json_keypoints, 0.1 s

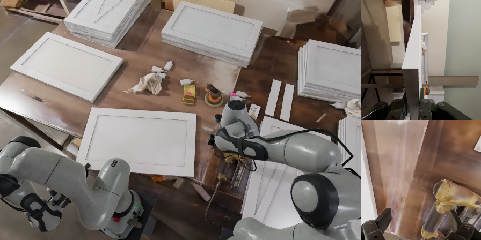R 422 -67 111, -14 -4 -99, 29 -96 0, 88. L 100 583 7, 98 -19 0, 0 0 100, 17. Camera -43 -15 1203, 44 17 -88, 36 -93 0
{"right": {"points": [438.5, -61.4, 229.7, 406.7, -15.2, 110.7, 437.7, -118.4, 111.2]}, "left": {"points": [-17.5, 606.2, 6.8, 100.2, 582.9, 25.8, 100.3, 582.8, -11.1]}}

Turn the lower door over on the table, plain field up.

{"right": {"points": [431.4, -37.6, 221.4, 399.8, 8.7, 102.4, 430.6, -94.6, 102.9]}, "left": {"points": [-17.5, 606.2, 6.8, 100.2, 582.9, 17.4, 100.3, 582.8, -2.8]}}
